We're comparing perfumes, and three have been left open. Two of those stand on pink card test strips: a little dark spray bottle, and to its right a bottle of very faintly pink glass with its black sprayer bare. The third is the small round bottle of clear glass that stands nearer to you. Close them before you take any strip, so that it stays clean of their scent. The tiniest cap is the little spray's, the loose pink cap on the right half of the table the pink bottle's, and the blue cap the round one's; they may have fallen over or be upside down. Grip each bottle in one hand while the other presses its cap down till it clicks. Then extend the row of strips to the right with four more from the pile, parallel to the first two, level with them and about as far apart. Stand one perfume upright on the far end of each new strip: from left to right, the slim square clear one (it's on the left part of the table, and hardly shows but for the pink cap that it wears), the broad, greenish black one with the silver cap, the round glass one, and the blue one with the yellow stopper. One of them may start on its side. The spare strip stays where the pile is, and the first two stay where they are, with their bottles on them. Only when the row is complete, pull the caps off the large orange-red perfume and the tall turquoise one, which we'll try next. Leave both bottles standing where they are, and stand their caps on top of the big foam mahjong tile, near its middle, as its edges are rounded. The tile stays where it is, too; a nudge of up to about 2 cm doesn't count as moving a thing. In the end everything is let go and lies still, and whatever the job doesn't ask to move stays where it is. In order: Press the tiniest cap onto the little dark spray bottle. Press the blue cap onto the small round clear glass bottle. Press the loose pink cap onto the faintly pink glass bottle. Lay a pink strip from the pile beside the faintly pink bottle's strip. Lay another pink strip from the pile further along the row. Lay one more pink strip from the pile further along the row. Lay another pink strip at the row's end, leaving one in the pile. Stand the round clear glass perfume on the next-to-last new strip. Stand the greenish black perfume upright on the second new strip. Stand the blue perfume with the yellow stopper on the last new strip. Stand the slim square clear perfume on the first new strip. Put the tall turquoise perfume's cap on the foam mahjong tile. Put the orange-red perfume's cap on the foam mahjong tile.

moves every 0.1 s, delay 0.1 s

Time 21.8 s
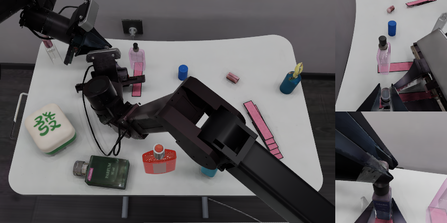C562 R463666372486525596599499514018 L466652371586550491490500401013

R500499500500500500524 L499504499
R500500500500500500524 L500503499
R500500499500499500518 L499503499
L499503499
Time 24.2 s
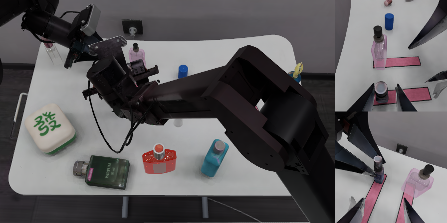C562 R472652357475556579594493534048 L465654370584553489490496401027

R519486495486482492500 L495465494502500493500
R520482495486482493500 L504469484502500490522
R521480495486482494500 L512475476502500487522
R522477496487483495500 L518484474503500488512
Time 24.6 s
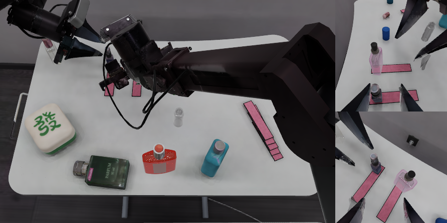C562 R478645357465568565585494552048 L463646367587548490490496401036

R522476496488485496500 L520489474504499490500
R524479493489485498500 L519498475504498493500
R526481492489485500500 L518503478504496495500
R529487494491485503500 L518507479504495497500
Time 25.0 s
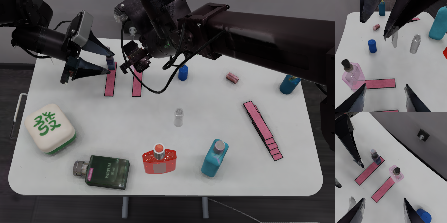C562 R488633357456577546573501569048 L470645353591540491492498400048

R532492497493485505500 L518507480504494498500
R530507500497486506500 L518505479504494498500
R527519502500487506500 L518505479504493498500
R521527505503490506500 L520504480503496497500
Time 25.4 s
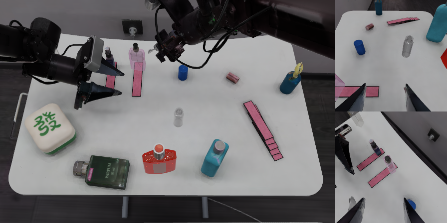C562 R500631358444576533561510578048 L477649342592539498498499400048

R517529507505493506500 L522502481503498496500
R516533505506494505500 L525504484502503495500
R516534503506495505500 L528506488501508494500
R517532501508495505500 L530511492500512493500
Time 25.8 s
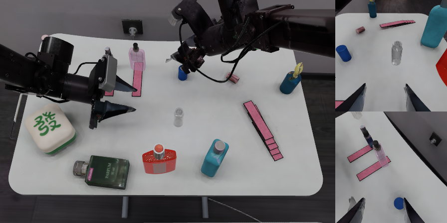C562 R508640360438571533555510583048 L484652335593537500499500400048

R517529500508496504500 L528512493498513493500
R511520499505497503500 L519507496499510494500
R508515498504497503500 L515504495499508494500
R507515495504497503500 L514504495500508494500
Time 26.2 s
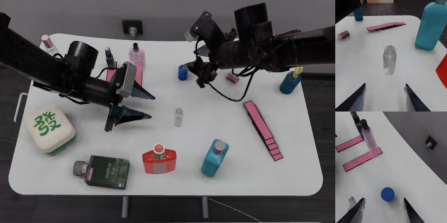C562 R515650361433564538553504585048 L494657333594532486486498401048

R508517494503497502500 L515504494500508495500
R507515495502497502500 L512503495499506495500
R504511496502497502500 L508500497500504496500
R499511497 L507499497500503496500
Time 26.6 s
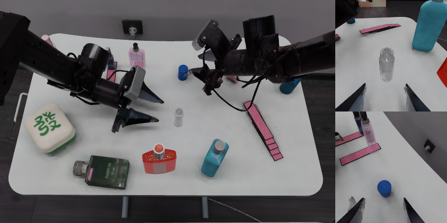C562 R518654360431560540551501586048 L498660332593529479479497402048

R496511498 L508499497501502497500
R494511498 L509500497500501497500
R494511499 L509500498
R494511500 L508500498
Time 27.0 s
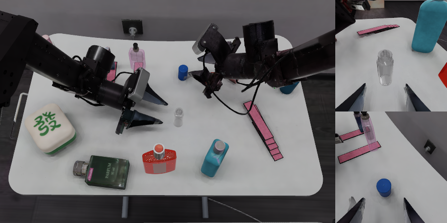C562 R518656361430559540550500587048 L501661331593528478477498403048

R496509500 L507499498
R497507499 L504499499
R498505498 L502499500
R499506497
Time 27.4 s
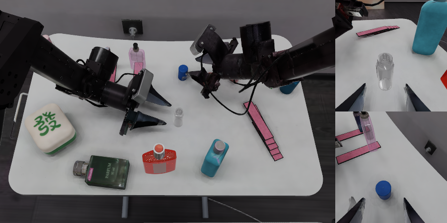C562 R517658361430559540549499587048 L502661330594527477477497403048

R499506497
R499506497
R499504498
R499502498
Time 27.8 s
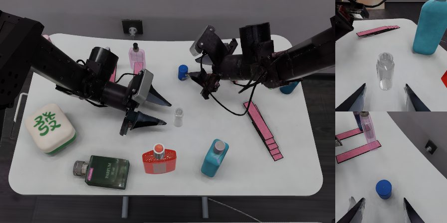C562 R517659361430559540549500587048 L503662331594527478477498403048

R499501499
hold
hold
hold
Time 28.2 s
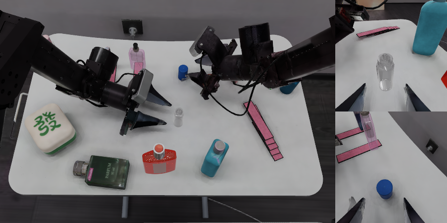C562 R517659361430559539549501587048 L503661330594526477477498403048

hold
R496505502 L506501498501501499500
R491510504 L512502497
R489512505 L514502497
R492509507 L512502498
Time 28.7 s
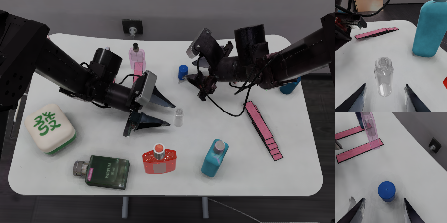C562 R514662361429560538548502588048 L505662329594525476476499403048

R495507508 L509503500
R496506507 L507505501
R496505506 L506505501
R497505505 L506505501
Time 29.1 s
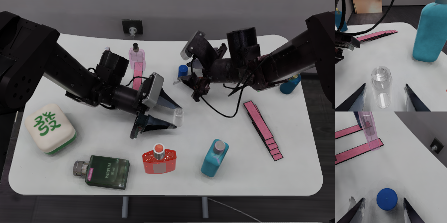C562 R512665362429560537548502588048 L509662328594524475475499403048

R499503505 L505504502
R499503505 L504504502502499501500
R498503506 L504504502
R499503504 L503504502
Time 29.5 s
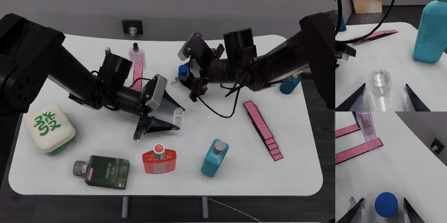C562 R510666363429560538548502588048 L511663328594524475475499403048

R500501503 L502503503
R501499503502502500465 L500502504501498501465
R501499503502502500465 L500502504501498501465
R502500502501501499477 L500502503501499501478
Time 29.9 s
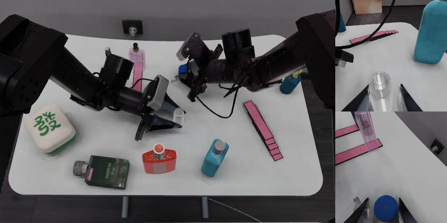C562 R510667364429559538549502587030 L511663328594524475475500403030

R502501502501501499489 L500503503501499502490
R502501501500501499489 L500503502500499502490
R502501501500501499489 L499503502501499502490
L499503502
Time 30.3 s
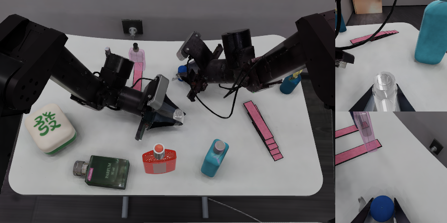C562 R510667364429559539549502587024 L512663328594524475475499403024

L499503502
L500503502
L500502501
L500502501
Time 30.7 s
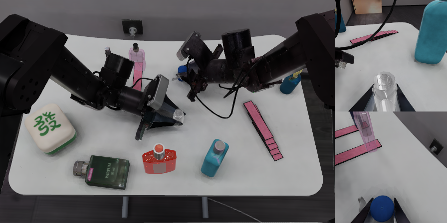C562 R510667364429559539549502587024 L512663328594524475475500403024

L499502501
L500502501
L500502501
L500502501
L500502501
L500502501
R500493500
R500485500 L500502501
R500475493
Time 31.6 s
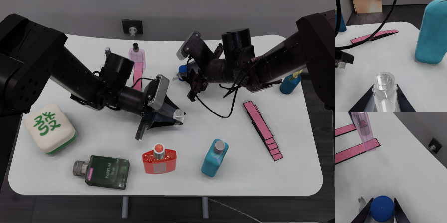C562 R510666364431561540551501586024 L512663328594524475475500403024

R499467487500498502490 L500502501
R499467481499498502490
R500469476498498501490
R500473472497498501490
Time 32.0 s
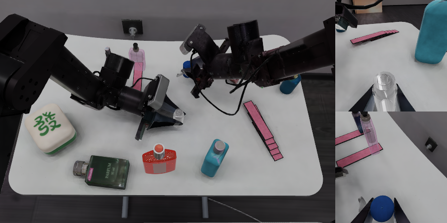C562 R513657360434563540552500585024 L512663328594524475475500403024

R501474471497499501490
R502476471498498501490
R503476470498498501490
R504478469498497501490
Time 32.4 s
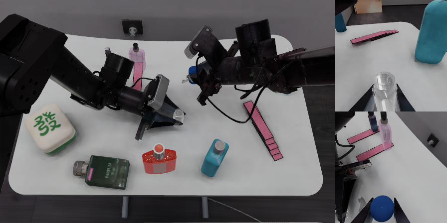C562 R516648349436566539553501585024 L512663328594524475475500403024

R504479468498496501490
R501483467500496502490 L500502501
R498486468501495502490
R495490479501496503490 L500502501
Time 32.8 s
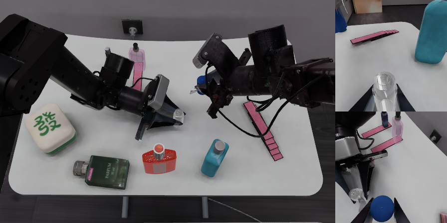C562 R519642338437568537552502585024 L512663328594524475475500403024

R491493484502497504490
R489496483503497505490
R487495485504497506490
R488493490504498507490
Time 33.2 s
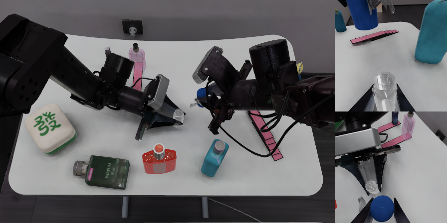C562 R519642331436567537551501586024 L512663328594524475475500403024

R490492494503498506490
R490492495502498506490
R490493494502498506490
R490494492502498506490
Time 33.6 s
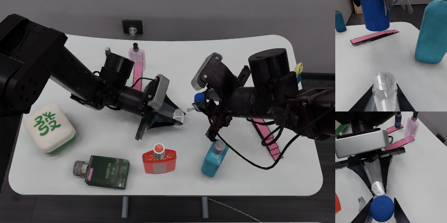C562 R517642328434564539551500586024 L512663328594524475475500403024

R490493493503498506490
R489493493503498506490
R490493496502498505490
R492493498502498504490 L499502501
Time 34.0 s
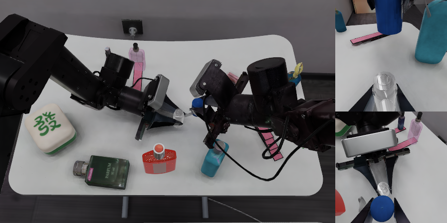C562 R516643326433562540551500586024 L512663328594524475475500403024

R494493499501498504490
R494493499501497504490
R494493499501497504490
R493493498501497504490
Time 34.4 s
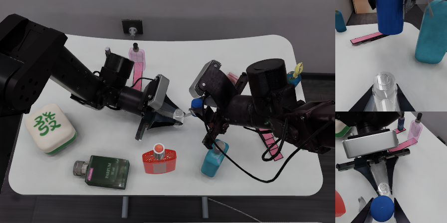C562 R515643326433562541552500586024 L512663328594524475475500403024

R495494499501497503490
R497497499
R498498499
hold
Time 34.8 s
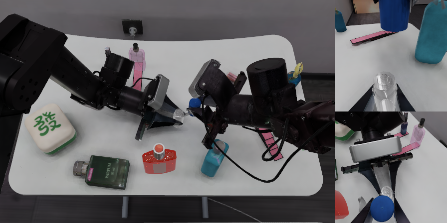C562 R514641325430560540550501587024 L512663328594524475475500403024

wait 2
R497500502
R494500504499500500490
R493500505
R493502504498501498490
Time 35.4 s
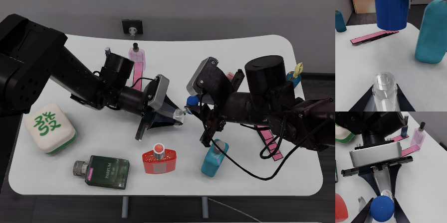C562 R512640326429558539549500587024 L512663328594524475475500403024

R494504503497501498490
R495504504497501498490
R495504504497502498490
R495504504497502498490
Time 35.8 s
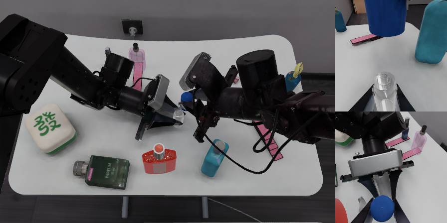C562 R509640328429560538549501587024 L512663328594524475475500403024

R495505504497501497490
R495505504497501497490
R497504502498501498490
R500504500
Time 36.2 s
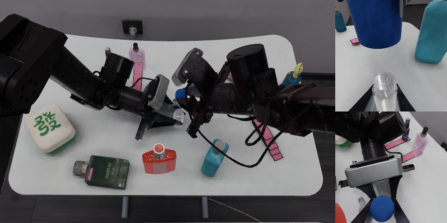C562 R507640329430561537549502587024 L512663328594524475475500403024

R502507500
R502509500
R502510500
R502510500
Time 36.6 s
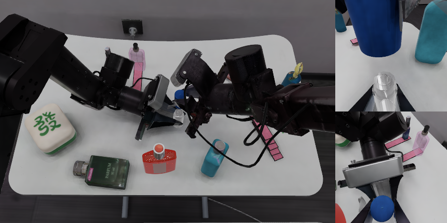C562 R507641329430562537549502587024 L512663328594524475475500403024

R502511500
R501511500
R501511500
R501511501
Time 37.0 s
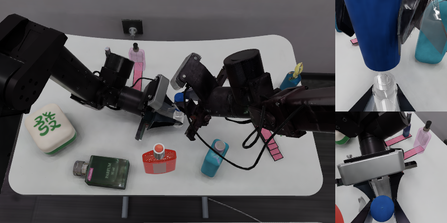C562 R507644329431562537549503587024 L512663328594524475475500403024

R501512501
R501512501
R501512500
R501513500
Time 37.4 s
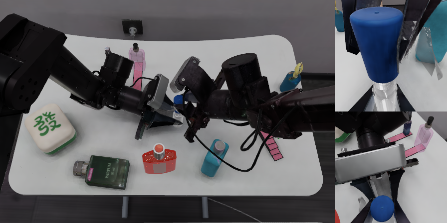C562 R506647330430561537549502587024 L511663328594524476475500403024

R501514500
R501513500
R502511498
R504513496 L501501499
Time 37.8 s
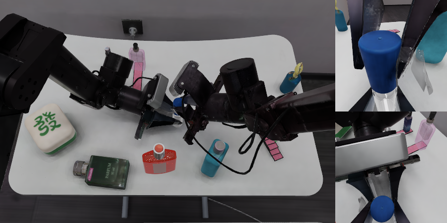C562 R506650330430561537549502587024 L511663329594524476475500403024

R504510495 L501501499
R505511494 L501501499
R506513493497501499490
R505513493497501498490
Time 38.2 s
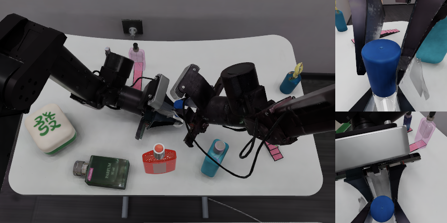C562 R506652330430560539549501587024 L512663329594525476475500403024

R506515491495501497490
R508519489493501495490
R508519489493501495490
R510522487492501494490
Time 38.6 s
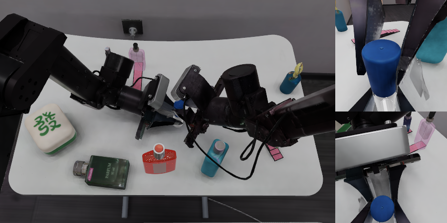C562 R506652330430559539549501587024 L512663329594525476475500403024

R511525485491501493490
R511525485491501493490
R513527483489502493490
R514530481488502492490
R514530482488502492490
R516533480487502491490
R517536477486502490490
R517536477486502490490
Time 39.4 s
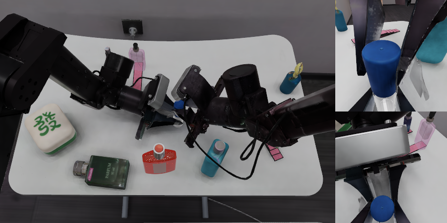C562 R506652330429559539549501587024 L512663329594525476475500403024

R519538475485502489490
R520541473484502488490
R520541473484502488490
R521543471483503487490
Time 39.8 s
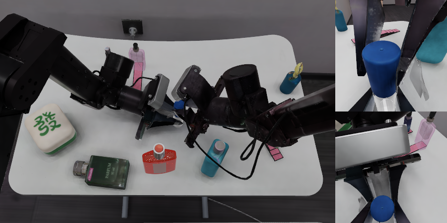C562 R506652330429559539548501587024 L512663329594525476475500403024

R523545469482503486490
R523542470482503487490
R524544468481503486490
R525546466481503485490
R526548465480503485490
R527549464479503484490
R528551462478503484490
R529553461478503483490
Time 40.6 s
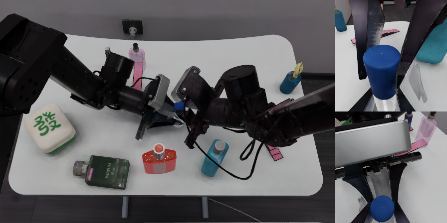C562 R507653329429560538549501587024 L512663328594525476475500403024

R529552461478503483490
R529551461478503484490
R500500500500500500490
hold
R503508495497500498490
R503509495497500498490
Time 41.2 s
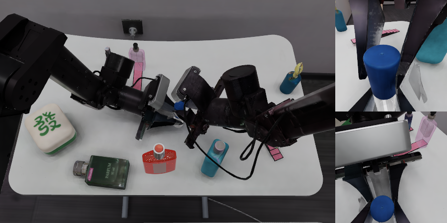C562 R507653329429559538548501587024 L512663328594525476475500403024

R503509495497500498515
R503508495497500498515
R503508495497501498511
R502503498
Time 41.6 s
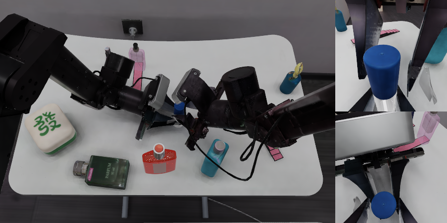C562 R507655328430561537548502588037 L512663328594525476475500403024

hold
hold
hold
hold
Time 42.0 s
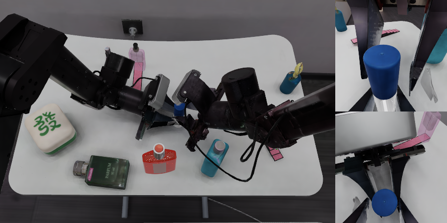C562 R507655328431562537549503587037 L512663328594525476475500403024

hold
R503493499 L500501499499500500526
R505486497 L500501499499500500526
R511479499499499498500 L500495497499502497517
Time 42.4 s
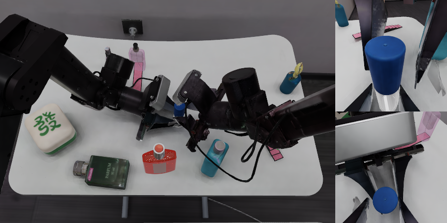C562 R508655328431562537549503587037 L511665329593528478477500403031

R516478500497498496500 L502488497500503494500
R522483506492497491505 L495485499500503494500
R525490511487497488505 L487484502500503496500
R525497516486498485500 L477484505500498499500
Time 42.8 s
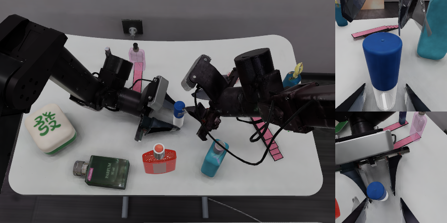C562 R514646331436569533550504587040 L510665329594527477477499403048

R523501518487497483500 L473484506500495501500
R522506520488497481500 L477484507500489502517
R523507522490498481500 L482485507500483504517
R524508521490498481500 L487484510500479503510
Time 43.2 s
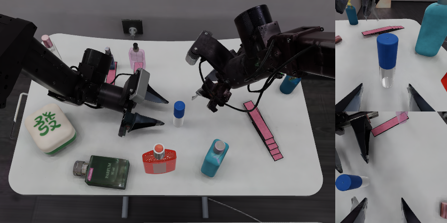C562 R522645340451585522549506587042 L500660331595529487487497401060

R524508521490498480500 L488482513501478501500
R524509519489498481500 L488483515501477499500
R525509518489499481500 L488484516501477499500
R525510516488501482500 L487485518502477498500
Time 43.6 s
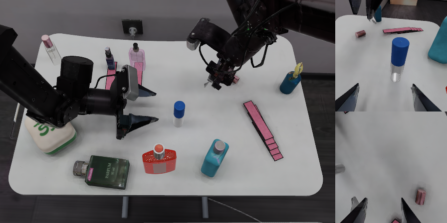C562 R530648350473596511550504587042 L495655333594532512514496401065

R525510515488502482500 L487486519503477497500
R524512513488505483500 L486488520503477496500
R523513511488507483500 L485487521504477496500
R523515508489509483500 L486487520504477495500
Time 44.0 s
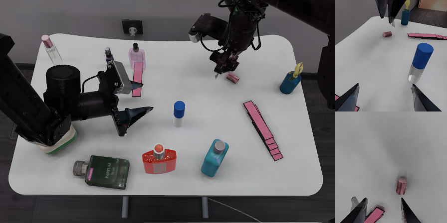C562 R537653359495600500554503584042 L489652339587531538541497409065

R523517505490510484500 L486488520504478495500
R516517500493506490500 L487489521504478495500
R510518496496503495500 L486490522504477495500
R505509497 L488491522504477496500
